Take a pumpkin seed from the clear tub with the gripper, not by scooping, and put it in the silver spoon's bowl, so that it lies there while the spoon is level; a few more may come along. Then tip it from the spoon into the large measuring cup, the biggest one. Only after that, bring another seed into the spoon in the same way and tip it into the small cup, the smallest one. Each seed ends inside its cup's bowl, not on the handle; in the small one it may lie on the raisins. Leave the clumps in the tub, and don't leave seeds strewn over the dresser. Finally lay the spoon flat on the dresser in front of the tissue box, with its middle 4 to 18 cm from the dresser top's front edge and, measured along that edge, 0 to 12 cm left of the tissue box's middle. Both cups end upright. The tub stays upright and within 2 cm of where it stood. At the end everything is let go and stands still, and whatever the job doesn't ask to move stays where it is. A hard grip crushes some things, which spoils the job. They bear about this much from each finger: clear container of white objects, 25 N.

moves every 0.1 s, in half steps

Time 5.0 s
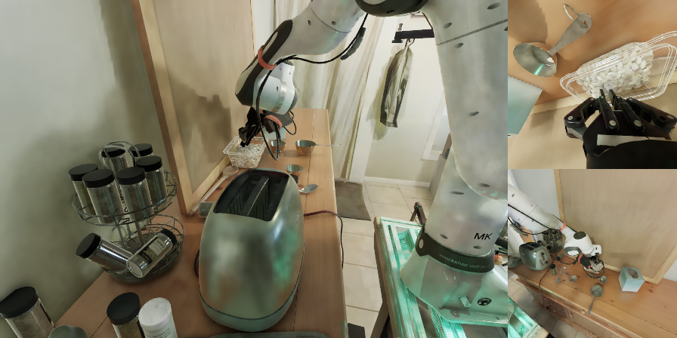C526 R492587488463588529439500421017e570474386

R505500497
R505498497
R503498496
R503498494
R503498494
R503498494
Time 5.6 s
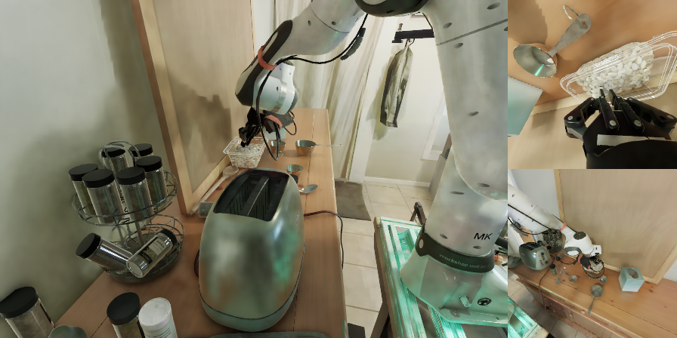C526 R492587488463588529438500422017e570474386

R503498494
R503498496
R503498496
R505498497
R505498497
R503498496
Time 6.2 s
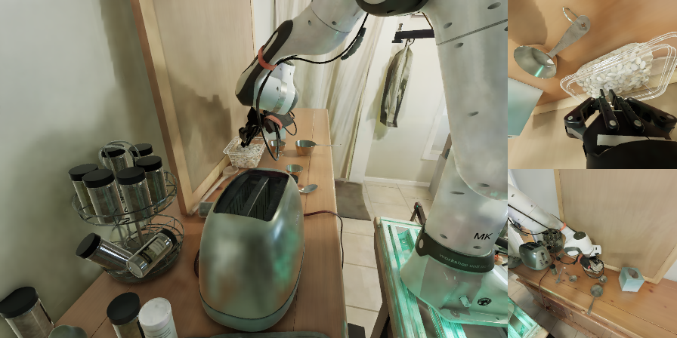C526 R493587487463588529438499422017e570474386

hold
hold
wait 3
R500508502
R500514502
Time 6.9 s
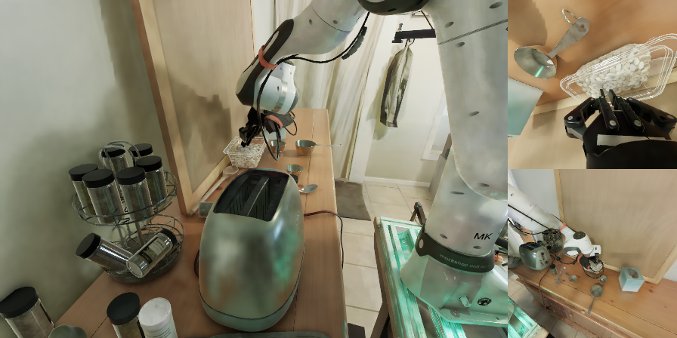C526 R493587487463588529438499422017e570473386

R498514502
R497518504
R497522506
R497524508
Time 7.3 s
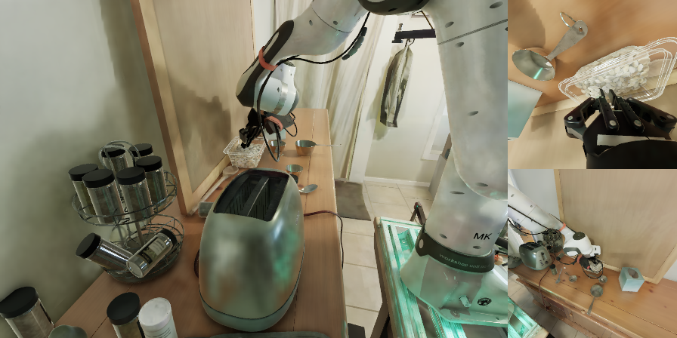C526 R493588486463588529438499422017e570473386

R499526508
R496522510
R496518510
R494514509
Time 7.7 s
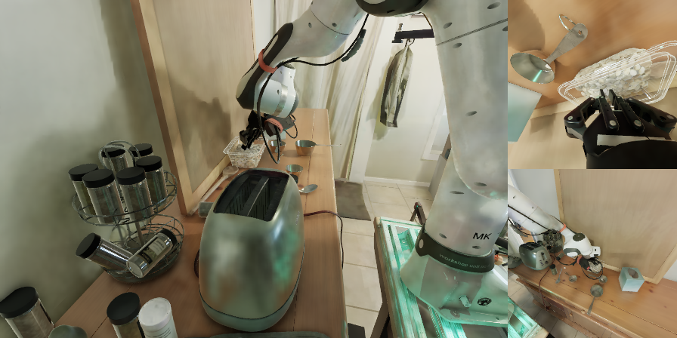C526 R493590486463588529437499422017e570474387

R494510509
R494510509
R494510509
R494510509
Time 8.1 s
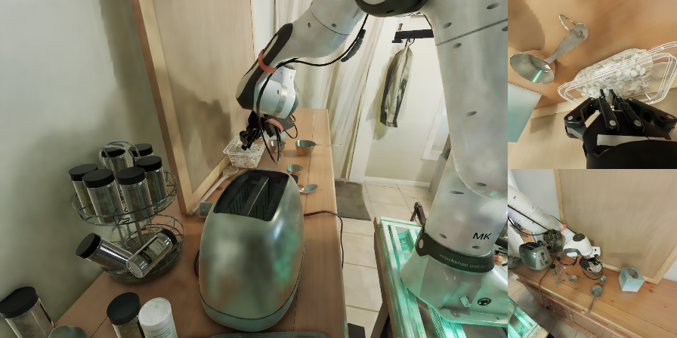C526 R493590486463588529438499422017e570474387

R494508509
R492504509
R493502507
R495498505
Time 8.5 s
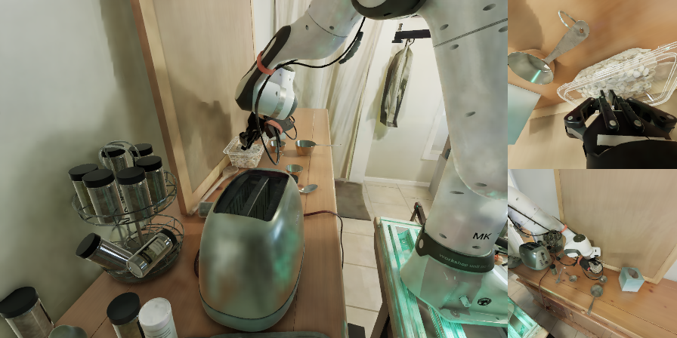C526 R493591487463588529438500422017e569475387

R497498504
hold
hold
hold
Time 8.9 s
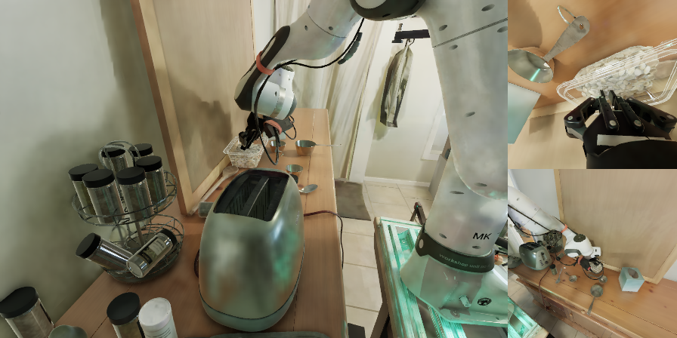C526 R492591487463588529438500422017e569475388

hold
hold
R502498498500500500483
R502498498500500500483
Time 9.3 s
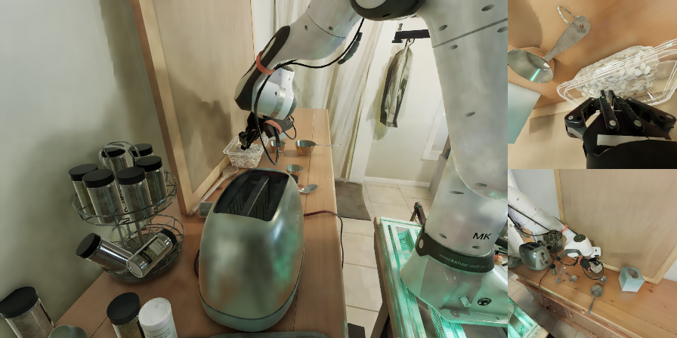C526 R492591487463588529438500422012e569475388

R502498498500500500485
R502500498500500500491
R502498498500500500491
R502498498500500500491
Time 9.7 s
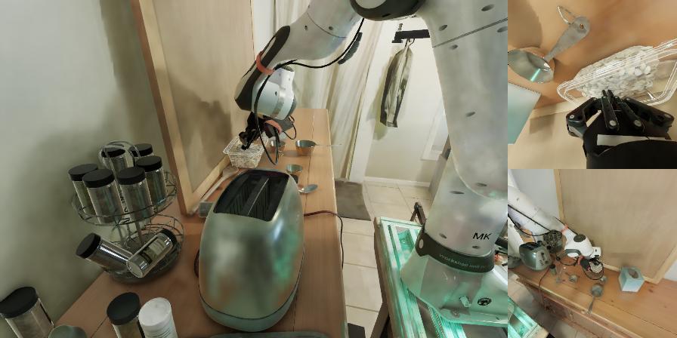C526 R492591487463588529438500422009e569475388

R502486498
R502476498
R500430498
R501388496
R500352490
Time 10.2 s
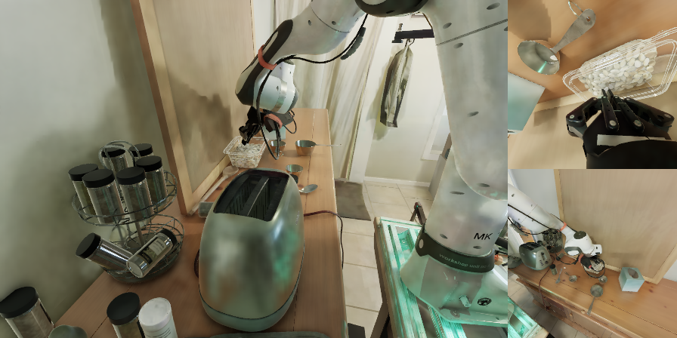C526 R493586489463588531438501422009e570474386

R501334484
R503378480
R506430479
R507478481494502497491
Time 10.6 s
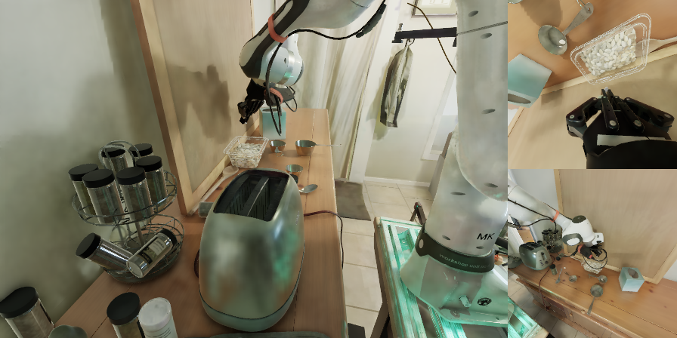C526 R492565489461587531439500421009e578467380

R507506485497502495491
R504514487497502493491
R504512489497502493491
R504508490
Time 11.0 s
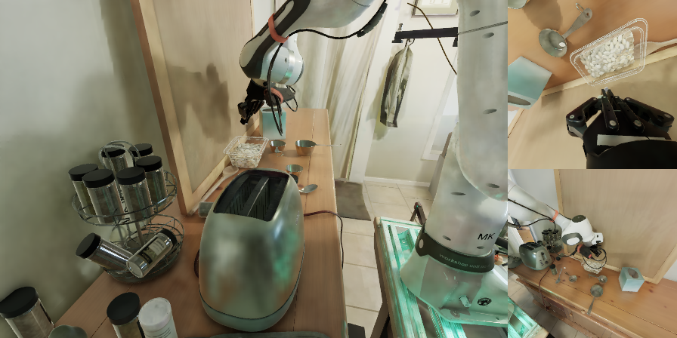C526 R492565488462588530439500421009e578467379

R503504494
hold
hold
hold
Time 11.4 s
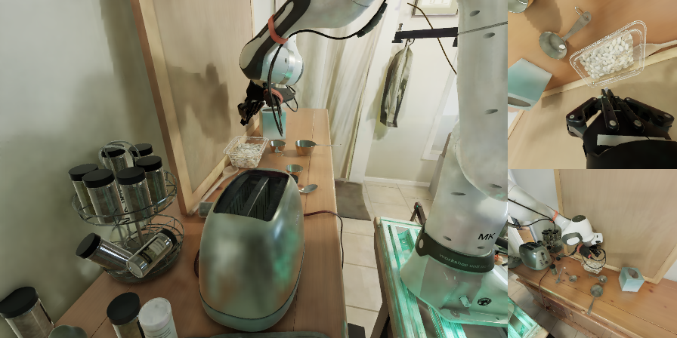C526 R493566487463588529438500422009e578467379

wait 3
R503500496e504498499
R515504486500494498491e513494494
R533512471499486496491e526486488
R557522451499476492491e542478481
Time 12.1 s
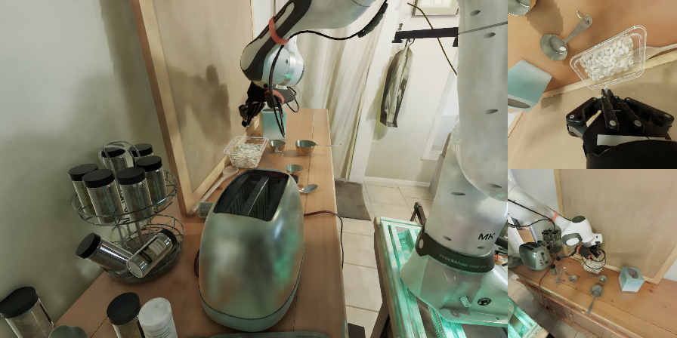C526 R494567487464589529439501421009e578467379

R581528429498466489491e562470472
R599532407498458489491e579464463
R613536387495450491491e595462455
R620538368495444493491e606462449
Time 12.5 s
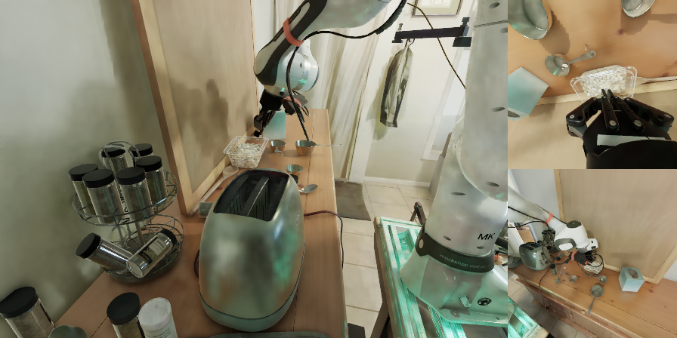C526 R507575475467592520457504410009e586463375

R621540352495440495491e613464442
R617542337496436499491e617468435
R610542330496434501491e619474431
R603540327497434506491e617480431
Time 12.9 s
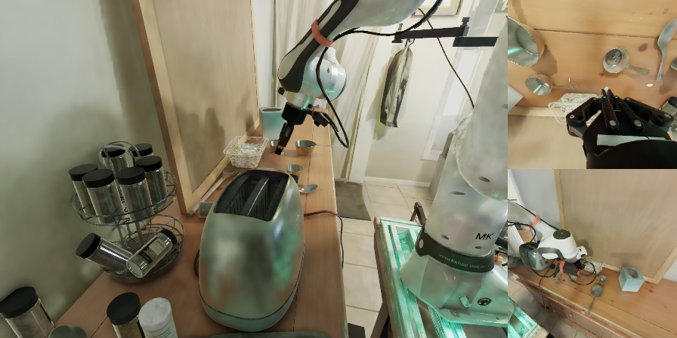C526 R525584453468595506486501401009e599459368

R592538329499438508491e613488430
R581534337498442512491e607494433
R570528354500448512491e598498438
R557520378502454514491e587502444
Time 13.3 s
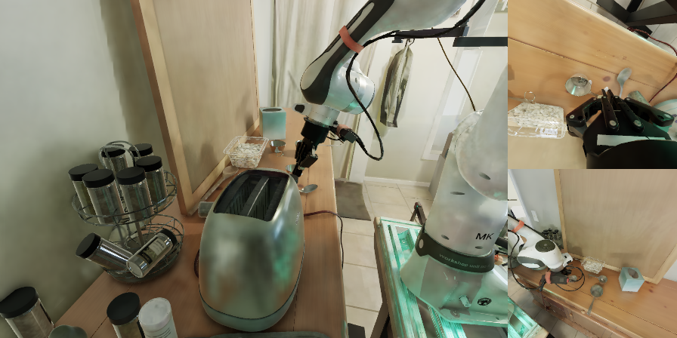C526 R537593430468594493516498401009e611458361

R544510408502464514491e571504451
R530500442502476513491e555504461
R517490472504486511491e539504472
R507484495505494509491
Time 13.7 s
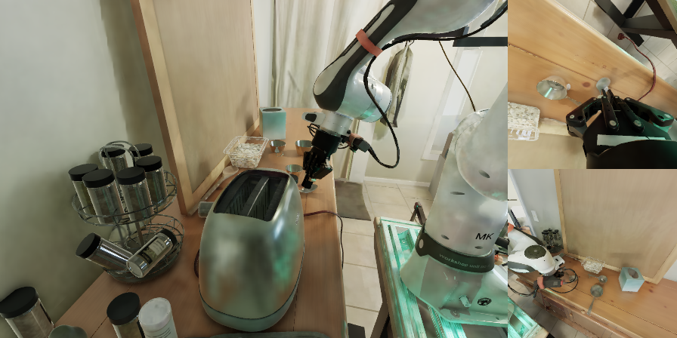C526 R542595419467594488528497404009e617458357

R503484507505498509491
R502486511505500507491
R502486513503500507491
R502488513503500507491
